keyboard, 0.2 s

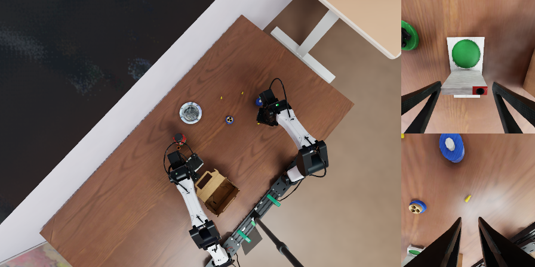R 306 1251 236, -2 100 -1, 96 1 -27, 30. L -74 1269 -11, 9 99 8, 71 -1 -71, 85. Camera 1345, -1 99 13, 100 1 0

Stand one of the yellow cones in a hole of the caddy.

R> d1 f10 w2 k3 e7 j2 x1 L> a4 r18 s6 i1 q3
